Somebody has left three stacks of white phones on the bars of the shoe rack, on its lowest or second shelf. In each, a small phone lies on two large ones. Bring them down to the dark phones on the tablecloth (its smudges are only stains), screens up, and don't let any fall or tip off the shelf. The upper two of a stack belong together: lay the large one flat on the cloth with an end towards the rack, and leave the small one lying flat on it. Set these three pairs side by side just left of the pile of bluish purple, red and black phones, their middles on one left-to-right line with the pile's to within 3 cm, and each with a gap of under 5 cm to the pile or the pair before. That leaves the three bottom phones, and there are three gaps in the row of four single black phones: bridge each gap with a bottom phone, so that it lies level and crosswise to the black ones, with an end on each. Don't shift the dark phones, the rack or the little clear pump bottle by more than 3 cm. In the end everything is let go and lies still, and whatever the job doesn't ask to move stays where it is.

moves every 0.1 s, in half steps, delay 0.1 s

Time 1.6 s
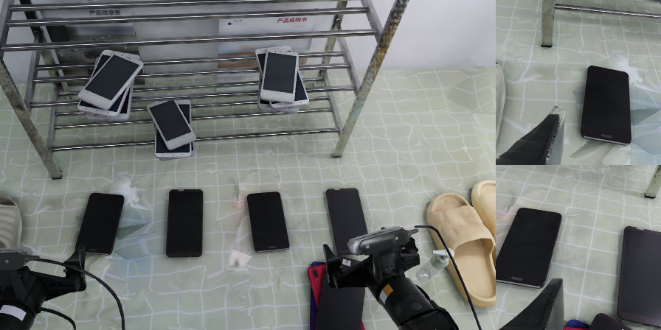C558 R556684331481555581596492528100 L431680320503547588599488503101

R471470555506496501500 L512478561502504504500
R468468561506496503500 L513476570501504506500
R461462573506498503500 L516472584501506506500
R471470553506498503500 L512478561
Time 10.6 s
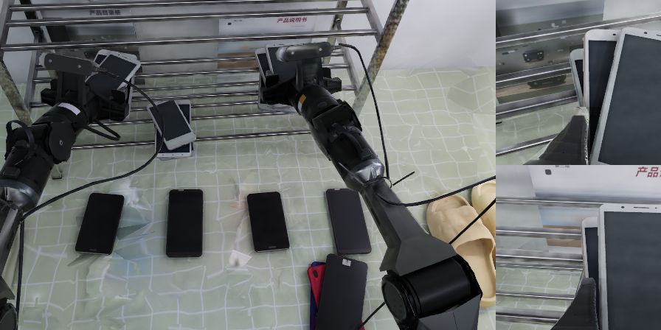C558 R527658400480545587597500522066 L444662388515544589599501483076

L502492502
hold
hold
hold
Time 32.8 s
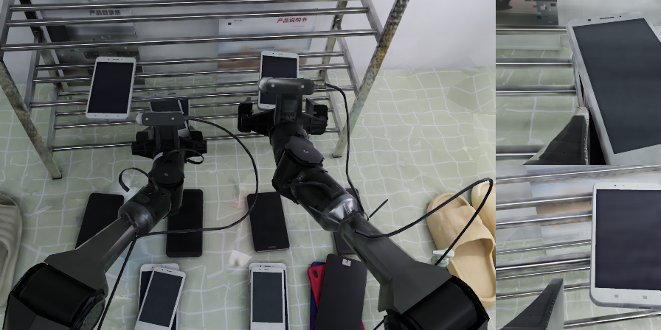C558 R522661385497545589600502502100 L472696390493545589600499508076

R505474515
R507476511
R507480507
R506480505
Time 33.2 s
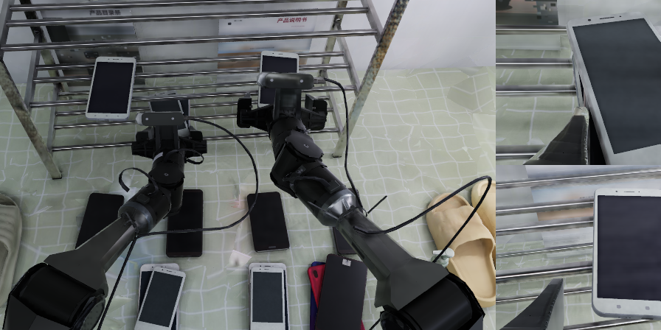C558 R522660386498545589600502502100 L472696390493545589600499508076

R506480505
R506480505
R506482505
R504486502
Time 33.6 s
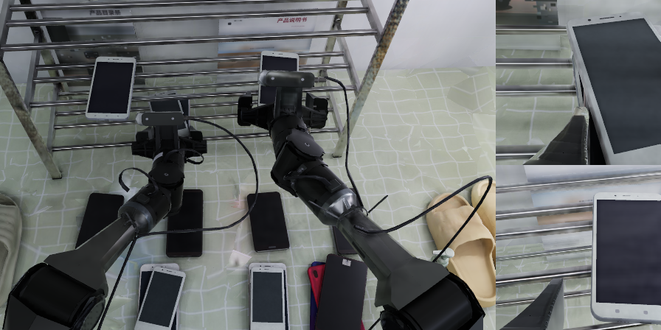C558 R523659386498544590600502502100 L472696390493545589600499508076

R502492500
R500494500
R500496500
R500496500
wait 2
R501502508 L502500484
R502508518500502500500 L501500468500496500490
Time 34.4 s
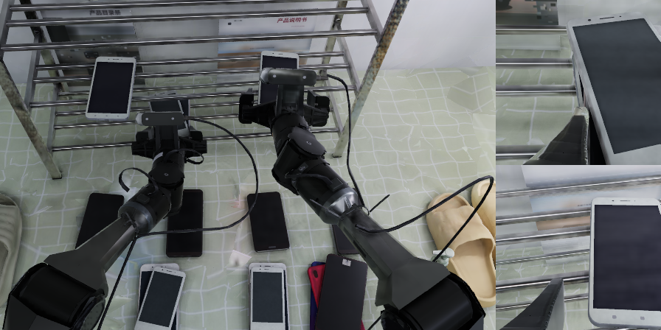C558 R523658387498544590600502501100 L472696390493545589600500508076

R501516526500504500500 L504500442500494500490
R499526532498504498500 L507504422500492502490
R498528526 L507504430500492502490
R502526524498504498500 L507506428500492502490
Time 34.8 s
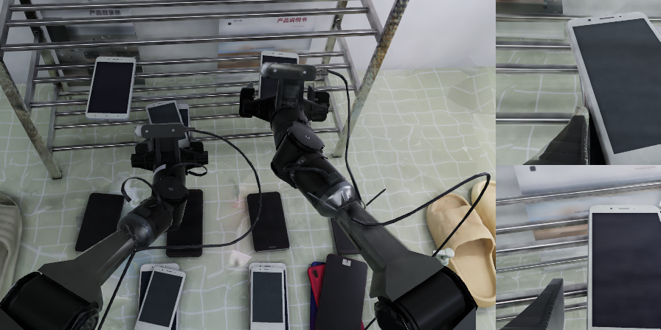C558 R523659391499543590600503500100 L474695379491545589599499510076

R504526524 L505506424500494502490
R503526528498506498500 L504508418500494502490
R503526530 L508510414502494502490
R501524528 L510512413502496504490
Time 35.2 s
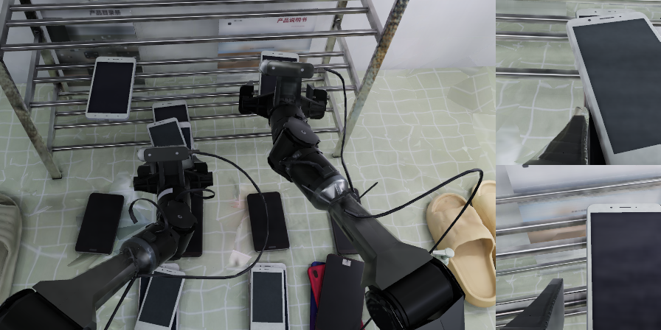C558 R524662395501544590600503497100 L476695367490545589599499512076

R503524526 L512512415
R501524526 L514514415
R500524524 L514514417
R498524522 L514516417502498504490
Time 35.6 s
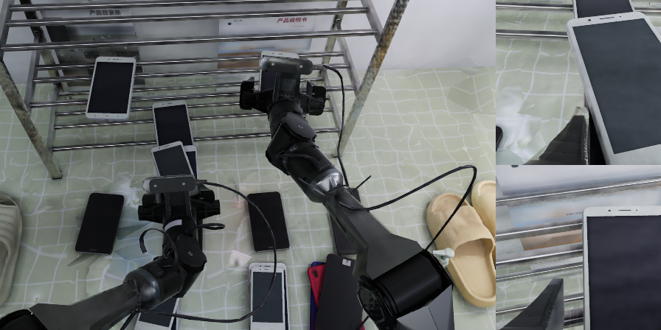C558 R525665399503544590600502496100 L480696352490545589599499512076

R496520518 L516518417502500504490
R494518516 L516522417502500504490
R493514513 L516524419502500504490
R493512509 L516526419502502504490
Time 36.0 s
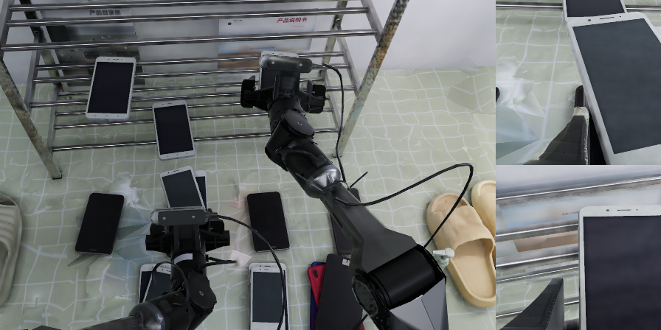C558 R525666401504544590600501495100 L485698339492545589600499509076

R491512507 L516528421502502504490
R491510505 L513530423501502506490
R492510503 L513534423501502506490
R492508503 L513536423501502506490
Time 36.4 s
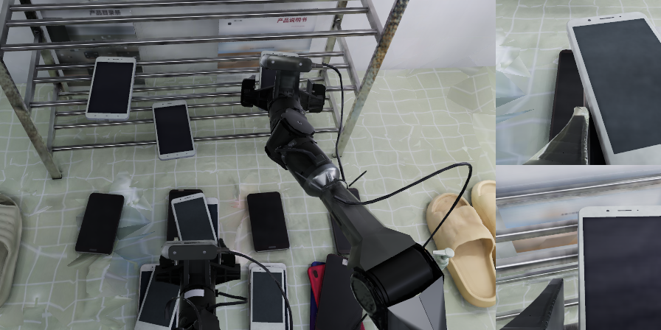C558 R525667402504544590600501495100 L491701326496546589600499504076

R492508503 L513538425501502506490
R494508501 L511548429501502506490
R496506502 L508560433501502508490
L504562436501500508490
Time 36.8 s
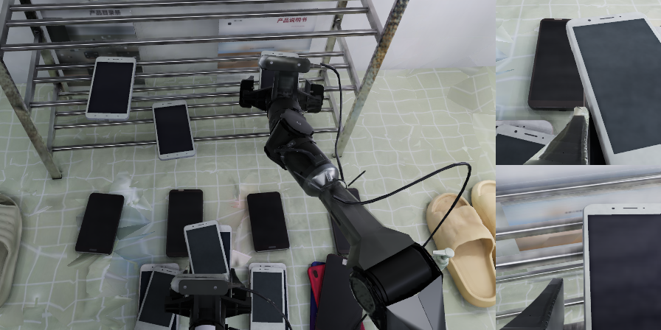C558 R524667402502544590600502496100 L497706314501546589600498500076

L497562449503498510490
L490556463503498510490
L482552474505496511490
L479538484505496509490
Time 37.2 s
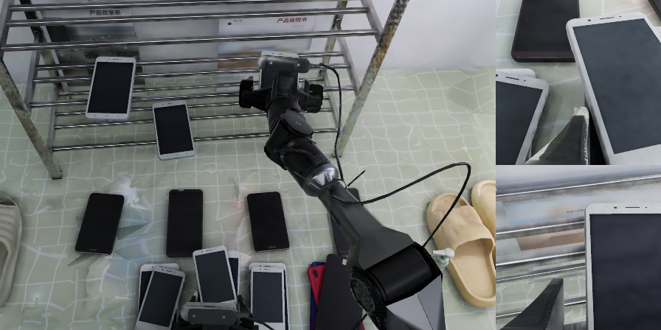C558 R524668402502544590600502497100 L499714306502547588600499499076

L477534490505496509490
L476530494505496509490
L476530496505498511490
L478528496507498511490
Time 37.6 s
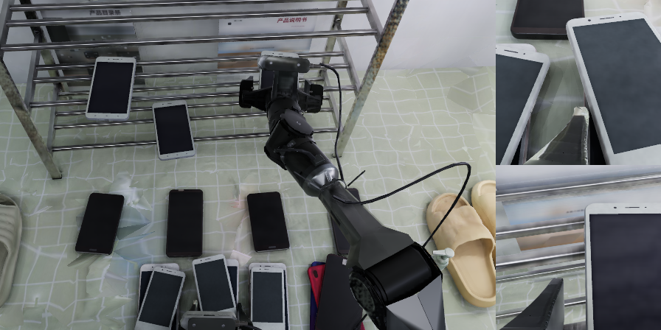C558 R524668402502544590600502497100 L499718305501548588600498500076

L480522498507500511490
L480520498507500511490
L478520500507500511490
L478524498507498511490
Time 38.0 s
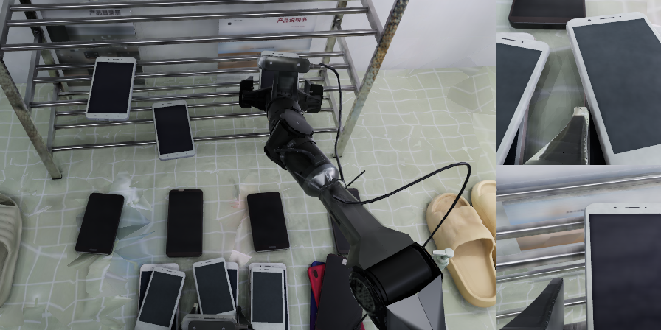C558 R524668402502544590600502497100 L499720304501548588600498500076

L478520500507498511490
L478514500507498509490
L480508500507500509514
L480506502507500509513
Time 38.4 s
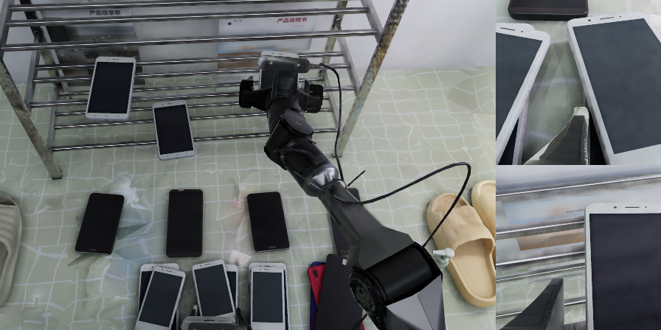C558 R524668402502544590600502497100 L499722304501548588600498500079

L478506500507500511509
L478514498503498510500
L482516496499498508500
L486516497499500506500
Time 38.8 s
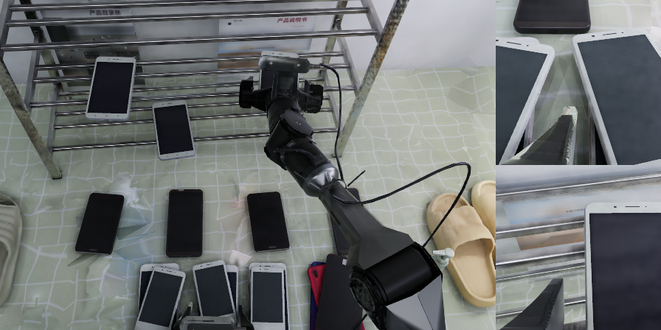C558 R524668402502544590600502497100 L498721305500545589600501500088

L490512495
L494508497
L496508498
L498506498
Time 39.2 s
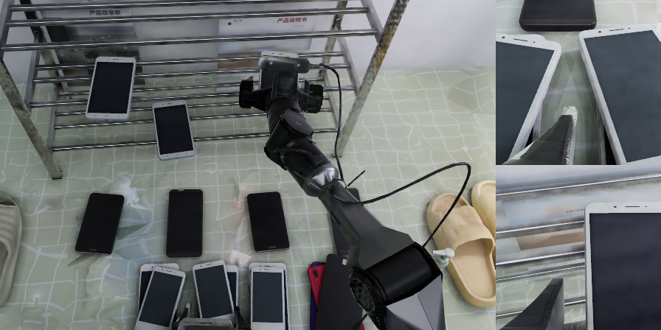C558 R524668402502544590600502497100 L497722305499544590600501500088

L498506498
L498506500
L498506498
L498506498
L498506500
L498506500
L498504500
L500504500
hold
hold
L498504500
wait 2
R500500500500502500481 L500492500
R500500500500502498481 L500482500
R500500500500502498470 L500464504
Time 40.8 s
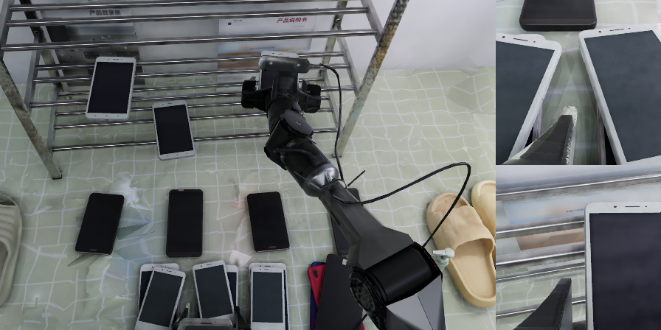C558 R524668402502544590600501497082 L497722305499544590600502500088

R500498500500502500478 L499446506
R500496498500502500483 L488426521501504494512
R502496500500502500483 L480408538503506490512
R502496500500502500483 L480414540505506488506
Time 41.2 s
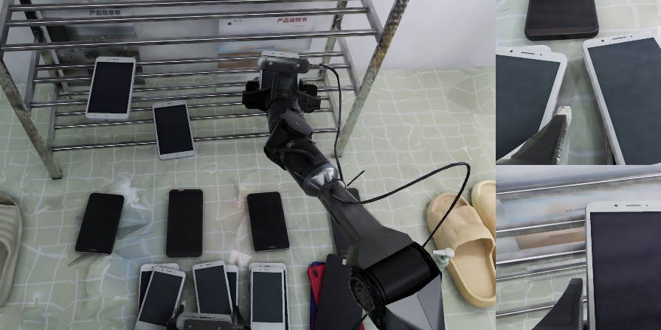C558 R524668402503544590600501496078 L494716306501548588600504497099

R502492498 L479418548507512489500
R500488498 L477420556507514487500
R500484498 L472418560507516487500
R499476492 L470418563509518485500
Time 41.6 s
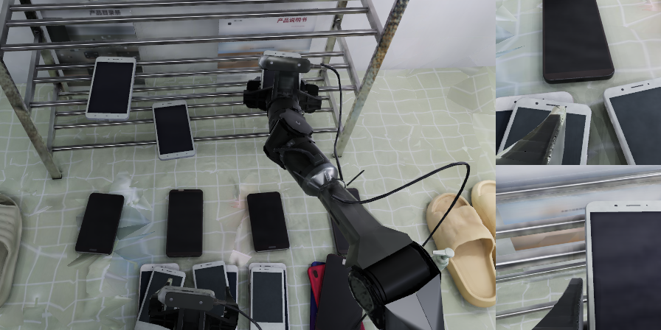C558 R525668402505545589600501495078 L488708314508550587600501490100

R497468488 L466420565511518485500
R495462485 L466422563511518485500
R494460483 L464422563511516485500
R492456481 L462422563511514485500
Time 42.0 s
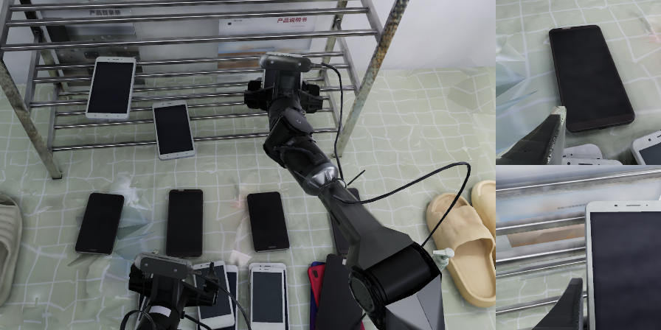C558 R526668401506547588600499494078 L481701323519549585598497480100

R492454481506496503490 L462424561511512487500
R494458483506496503490 L460422560511510487500
R493468487506496503490 L458416562511506487500
R495476491 L460410564511506487500
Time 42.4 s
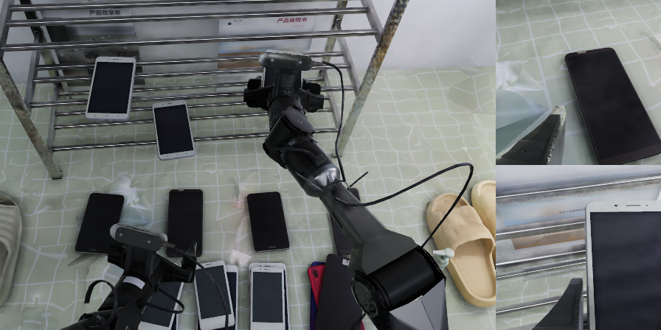C558 R525664399506546589600500494078 L473697332525550583596494475100

R495478493 L460406564511502489500
R492474495 L458404564511500493500
R492472495504496502490 L460406560513500493500
R494476495 L458406562513494495500
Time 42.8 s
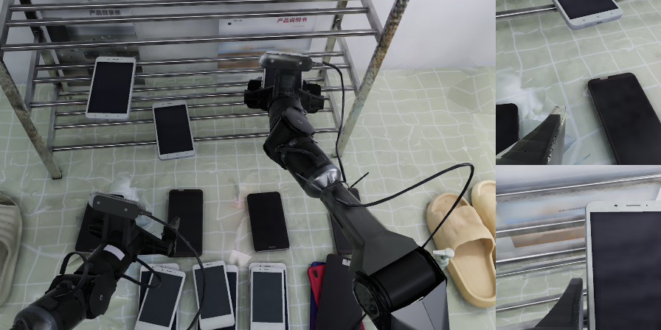C558 R525664399505546589600500494078 L466691340527551582596492474100

R494482497 L456404562512492497500
R494488499 L460408558510492499500
R496494500 L458410560510486497500
R496496502 L458414564510482499500
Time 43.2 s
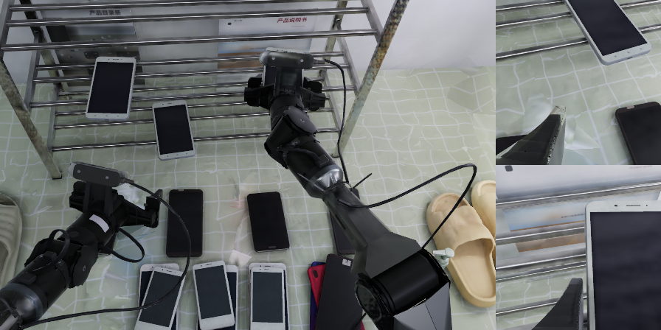C558 R525662398505545589600500495078 L458682349522553582597494478100

R496498502 L460414562510482501500
L462412565514476503500
L461410567518472504500
L463410567520472502500
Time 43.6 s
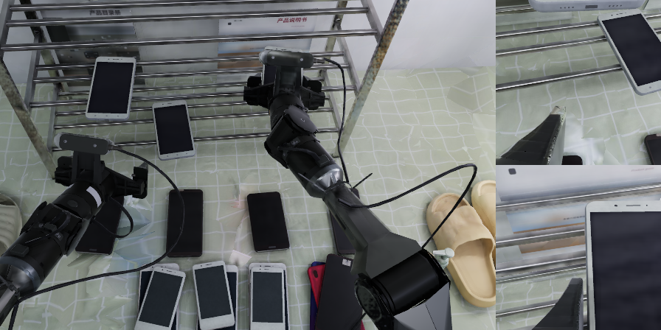C558 R525661399504545589600501495078 L450676359509554584600498490100

L477420550518480498500
L490426541516488498500
L496430538517492496500
L501430536516494498500
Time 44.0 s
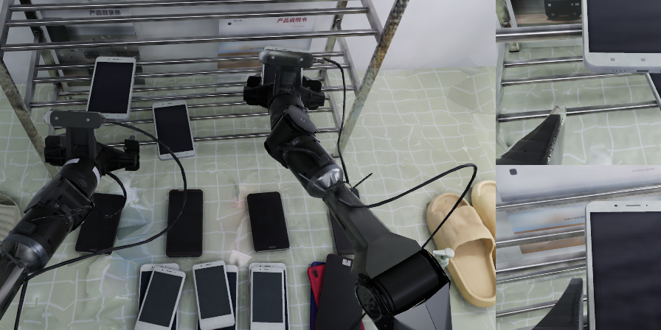C558 R525661399504545589600501495078 L445671367498551586600501501100

L501430530516496498500
L501434526517498496500
L504438520517500496500
L508440519515500495500
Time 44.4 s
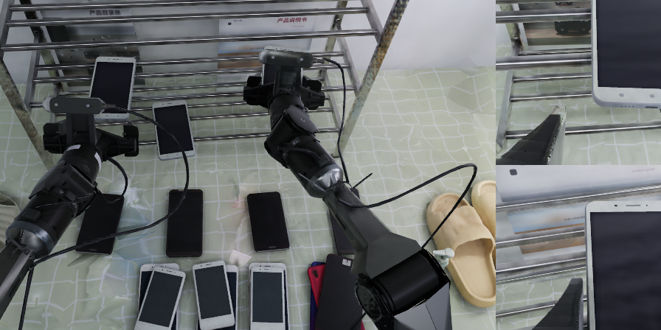C558 R525661399504545589600501495078 L445668371495549587600502504100

L508440517515502495500
L508438517513502495500
L508438517513504495500
L507442515513502495500
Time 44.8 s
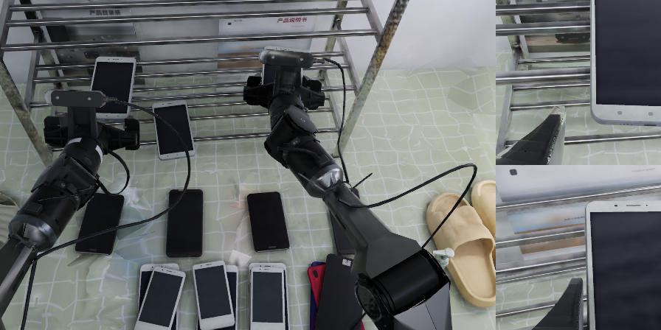C558 R525661399504545589600501495078 L445667373495549587600503504100

L507446509513502495500
L507448507513502493500
L508448505513502493500
L508448505515502493500
